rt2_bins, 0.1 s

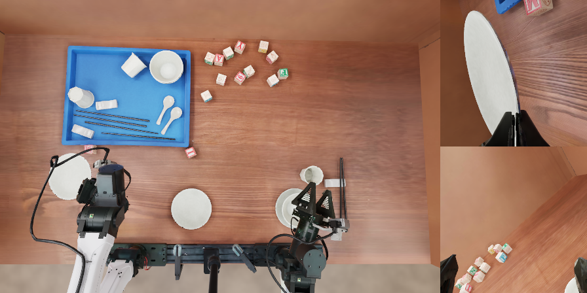R 234 -309 201, 94 -33 1, -25 -73 -63, 91. L 240 365 151, 24 71 -67, -22 -63 -75, 3. Camera 296 -4 940, 8 -3 -100, 2 -100 3

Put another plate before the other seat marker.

0 128 128 128 128 128 128 0 123 128 127 128 128 131 255
